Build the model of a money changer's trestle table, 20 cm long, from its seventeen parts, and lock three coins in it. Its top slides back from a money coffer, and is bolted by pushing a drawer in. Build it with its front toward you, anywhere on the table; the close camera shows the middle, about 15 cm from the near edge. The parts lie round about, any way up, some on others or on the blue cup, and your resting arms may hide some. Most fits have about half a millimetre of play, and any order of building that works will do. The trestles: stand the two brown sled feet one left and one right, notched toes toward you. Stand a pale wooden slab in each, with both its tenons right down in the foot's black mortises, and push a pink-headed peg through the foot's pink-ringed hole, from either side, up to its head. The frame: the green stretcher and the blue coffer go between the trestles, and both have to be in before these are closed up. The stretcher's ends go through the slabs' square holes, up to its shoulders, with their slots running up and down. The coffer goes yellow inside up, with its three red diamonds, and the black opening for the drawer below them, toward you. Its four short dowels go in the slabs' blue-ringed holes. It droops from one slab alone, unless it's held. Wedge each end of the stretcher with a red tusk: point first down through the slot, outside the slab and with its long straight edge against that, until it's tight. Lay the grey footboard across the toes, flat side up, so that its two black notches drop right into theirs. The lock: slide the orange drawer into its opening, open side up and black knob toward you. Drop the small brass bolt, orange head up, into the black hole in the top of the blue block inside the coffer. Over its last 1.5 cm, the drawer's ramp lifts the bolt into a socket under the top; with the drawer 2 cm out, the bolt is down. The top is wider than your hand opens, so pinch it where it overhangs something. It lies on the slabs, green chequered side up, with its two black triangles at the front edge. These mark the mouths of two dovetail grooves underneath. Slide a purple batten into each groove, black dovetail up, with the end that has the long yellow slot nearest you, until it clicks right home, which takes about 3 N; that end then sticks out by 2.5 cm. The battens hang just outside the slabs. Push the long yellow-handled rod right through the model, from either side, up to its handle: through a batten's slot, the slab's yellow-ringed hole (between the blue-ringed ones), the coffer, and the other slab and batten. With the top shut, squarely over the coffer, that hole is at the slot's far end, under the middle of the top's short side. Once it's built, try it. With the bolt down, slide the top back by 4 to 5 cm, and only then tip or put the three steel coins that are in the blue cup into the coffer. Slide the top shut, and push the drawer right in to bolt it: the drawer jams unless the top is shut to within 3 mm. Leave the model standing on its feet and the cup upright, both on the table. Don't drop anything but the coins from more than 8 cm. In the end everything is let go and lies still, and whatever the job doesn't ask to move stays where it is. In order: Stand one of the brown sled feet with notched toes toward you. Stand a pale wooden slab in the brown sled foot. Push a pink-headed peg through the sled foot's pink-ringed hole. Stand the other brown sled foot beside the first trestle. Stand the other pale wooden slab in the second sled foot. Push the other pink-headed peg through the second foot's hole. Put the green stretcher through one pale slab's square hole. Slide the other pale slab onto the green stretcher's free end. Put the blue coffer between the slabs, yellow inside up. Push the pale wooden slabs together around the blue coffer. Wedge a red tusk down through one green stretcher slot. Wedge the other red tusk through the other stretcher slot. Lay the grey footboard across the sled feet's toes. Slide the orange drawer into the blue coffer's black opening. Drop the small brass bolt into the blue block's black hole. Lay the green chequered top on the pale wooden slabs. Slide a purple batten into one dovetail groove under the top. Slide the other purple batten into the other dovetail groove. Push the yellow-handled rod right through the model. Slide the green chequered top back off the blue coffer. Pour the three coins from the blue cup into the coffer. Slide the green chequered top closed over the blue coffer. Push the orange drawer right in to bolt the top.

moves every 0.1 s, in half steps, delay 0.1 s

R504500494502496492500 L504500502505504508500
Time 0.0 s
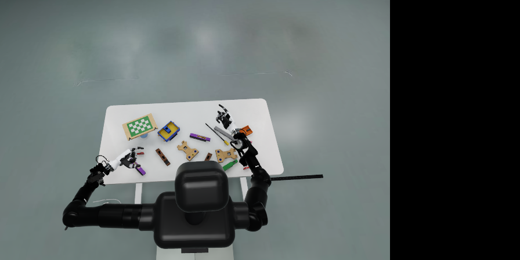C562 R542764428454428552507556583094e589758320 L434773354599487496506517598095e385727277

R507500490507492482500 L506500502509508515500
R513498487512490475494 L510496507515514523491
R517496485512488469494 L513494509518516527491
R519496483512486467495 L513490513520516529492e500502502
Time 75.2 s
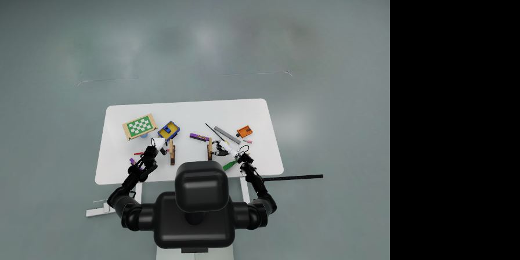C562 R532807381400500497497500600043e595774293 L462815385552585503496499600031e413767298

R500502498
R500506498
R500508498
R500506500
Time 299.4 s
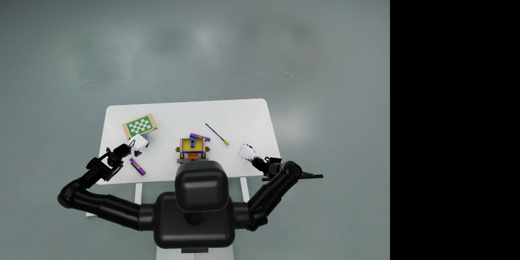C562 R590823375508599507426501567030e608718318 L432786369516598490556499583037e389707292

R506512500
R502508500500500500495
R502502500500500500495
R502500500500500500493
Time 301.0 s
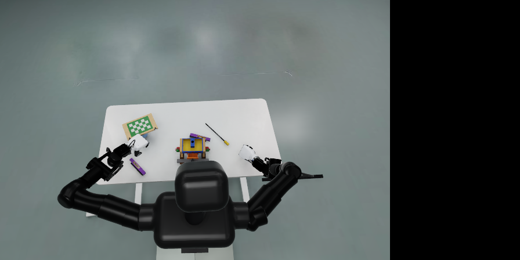C562 R590824375508599508426501567012e609720317 L432786369516598490556499583037e389707292

R500486500
R498470502498500502500
R478448505491502509500
R457432507487506515500
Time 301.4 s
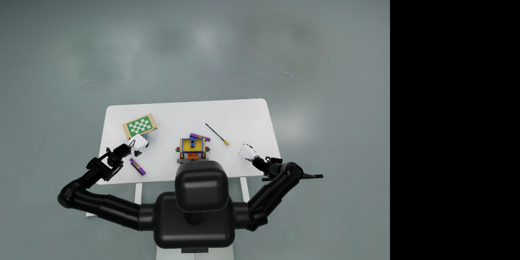C562 R589819375505600504427501568012e609716316 L432786369516598490556499583037e389707292

R435420514485506521500
R423414515482504527500
R419414517480504529500e501468486
R419420517478506529500
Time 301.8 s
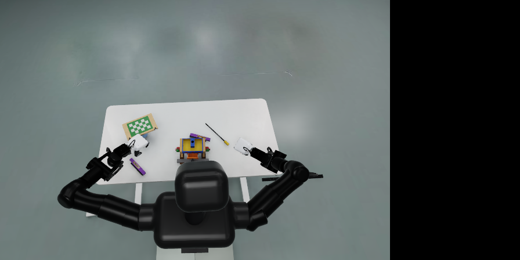C562 R574804377487599489430499571012e609707314 L432786369516598490556499583037e389707292

R419426515478506529500
R419430515480506527500
R417440515480506527500
R415446515478504529500
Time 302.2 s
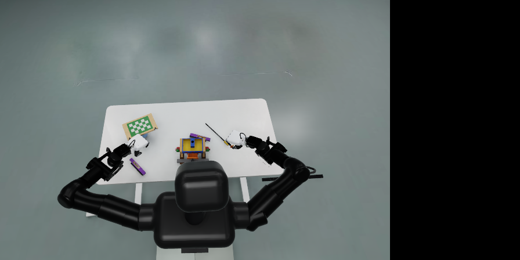C562 R557789379466590475435496576012e607704315 L432786369516598490556499583037e389707292

R423460511478504527500
R431470512481504523500
R447482507485502517500
R445486507485502517500
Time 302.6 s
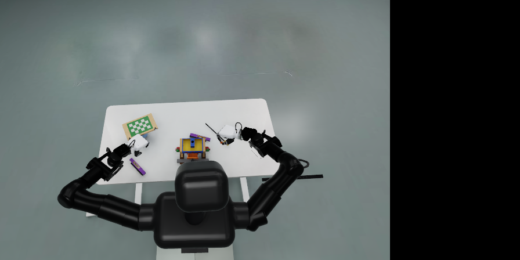C562 R543782381450579464438496578012e602706320 L432786369516598490556499583037e389707292

R438488506481504521500
R448492505485504517500e489528519
R447498507485504519500e487534519
R437500508481506523500
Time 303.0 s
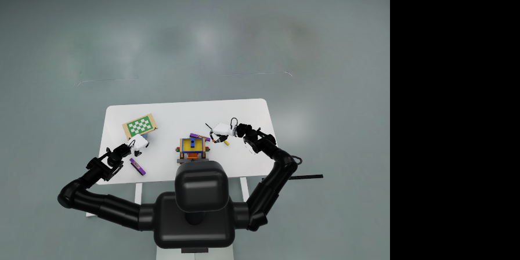C562 R531779383438566458441496581012e599710324 L432786369516598490556499583037e389707292

R448504505485502517500
R448506505485502517500
R437508508481506523500
R446508503485502517500
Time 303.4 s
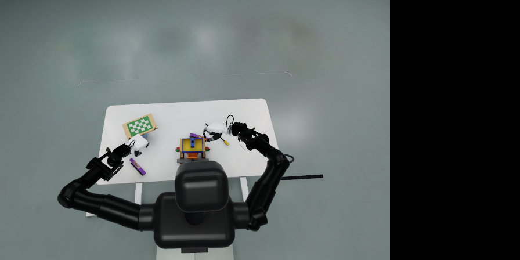C562 R519780385427550453445498583012e594717329 L432786369516598490556499583037e389707292

R454512501487502515500e483544513
R454508505487504515500e483548511
R460514502487504513500
R466510502489502511500
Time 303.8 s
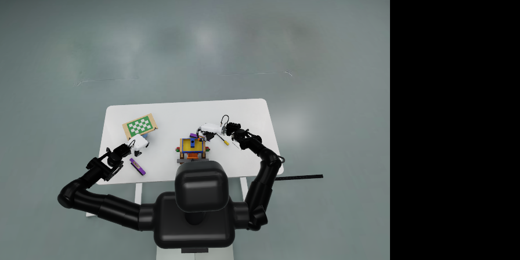C562 R510781386422538451447500585012e590724331 L432786369516598490556499583037e389707292

R478506501494500508500
R482504501496500506500
R484504501496502506500
R482506501494502506500
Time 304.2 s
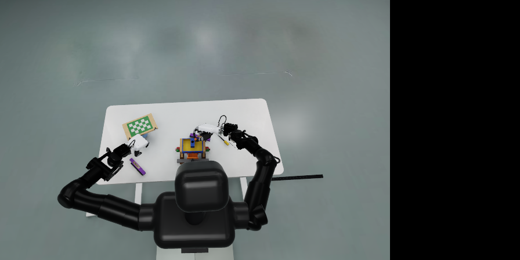C562 R506782386420532450447500585012e587728333 L432786369516598490556499583037e389707292

R484506501496502506500e494526500
R484504501496500506500e494528500
R486504501494502506500
R488504501496502504500
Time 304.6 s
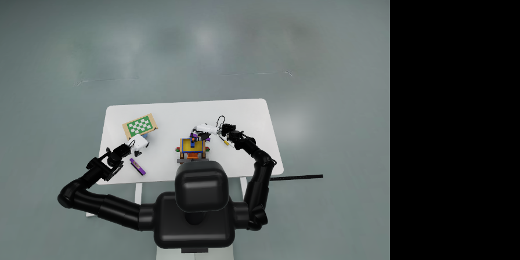C562 R503783386418527450448501585012e585732333 L432786369516598490556499583038e389707292

R494504500
hold
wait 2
R500504502498500500500
R500508502494500498500
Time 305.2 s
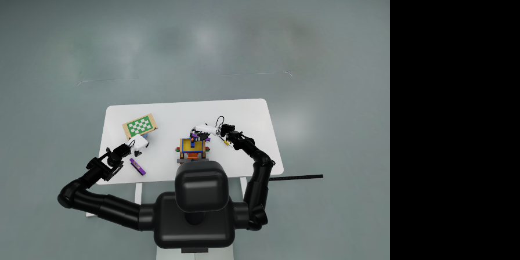C562 R503783386418526450448502586012e584733333 L432786369516598490556499583038e389707292

R500512502
R500514502496498498500
R500516500
R500518498
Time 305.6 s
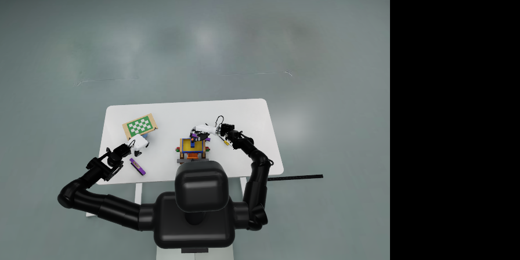C562 R502785387418526449448505585012e582735333 L432786369516598490556499583038e389707292

R500518498e502522494
R500516498e502522494
R500512500
R500510500
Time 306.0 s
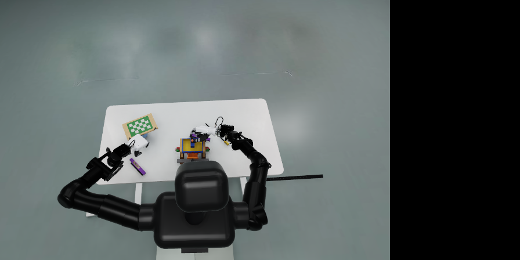C562 R503789387418526448448506585012e582737333 L432786369516598490556499583038e389707292

R500504500
hold
hold
hold
R500502500500500500528
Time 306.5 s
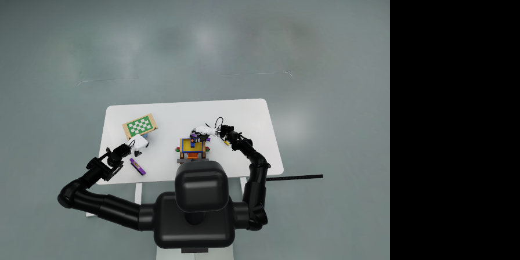C562 R502789387418526448448506585012e581738333 L432786369516598490556499583038e389707292

R500502500500500500528
R500502498500500500513
hold
hold
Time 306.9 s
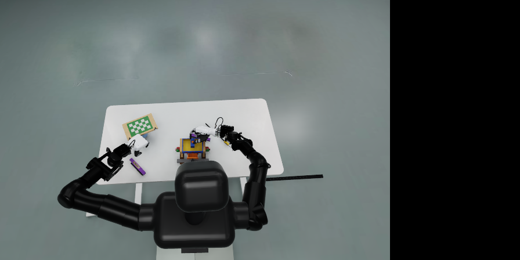C562 R502789387418525448448505585028e581738333 L432786369516598490556499583038e389707292

hold
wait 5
R502496504 L498500498497494492500
R503490508 L496500496493488486500
R513476513 L490500495489480481500
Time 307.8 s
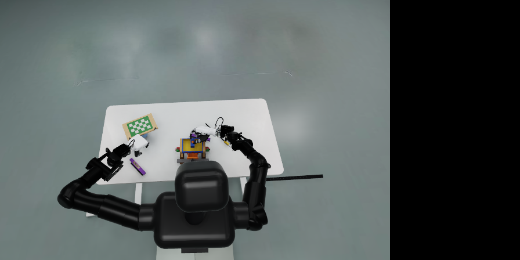C562 R503789387418526449448506585028e582737333 L432786368521597488553499585038e388707291

R519466515 L490498493487476477500
R539468512506500492500 L489498491488474475505
R554472503513500487500 L489500491488474475505
R565484492517498479500e563466478 L488500493488476475500
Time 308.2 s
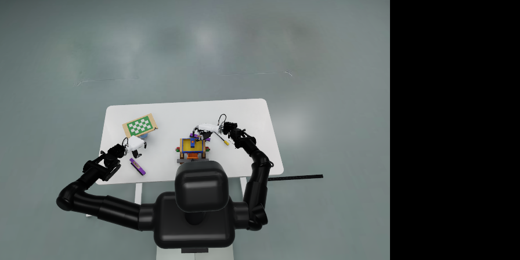C562 R510784389420531449448505585028e586733332 L432785367541590485536499593039e388707289

R571492486518498475500e564468472 L488500495489478477500
R551492489513500485500 L490500497493484486500
R553494489515498483500 L492500498493484486500
R563498484517496477500 L494500496489482479500
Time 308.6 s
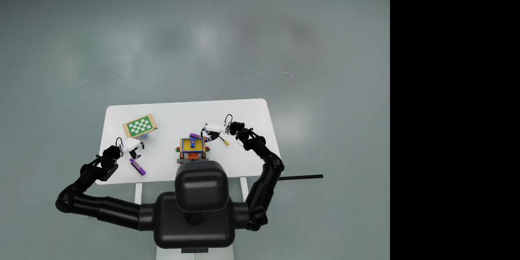C562 R522784386427549452447504585028e597727327 L431785366556582486523501597039e387707288

R555494489513500481500 L492500498491486483500
R553494489513500481500 L490502497491484485500
R563496484518496475500 L492502496489480481500
R553496489515498481500 L492504496493484486500
